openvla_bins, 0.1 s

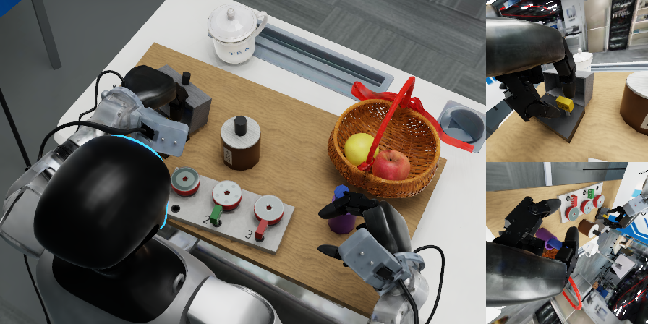R 123 102 1165, -76 12 64, 3 -98 22, 38, tips 11 62 136, 7 107 128, -39 46 65. L -134 -68 1381, 11 50 86, -67 67 -31, 25, tips 0 -66 123, 4 -103 124, -41 -44 58. Camera 1216, 0 -56 -83

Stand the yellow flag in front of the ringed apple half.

128 128 128 128 128 128 117 128 128 128 128 128 128 128 128 128 128 128 128 127 128 128 82 128 128 128 128 128 128 128 128 128
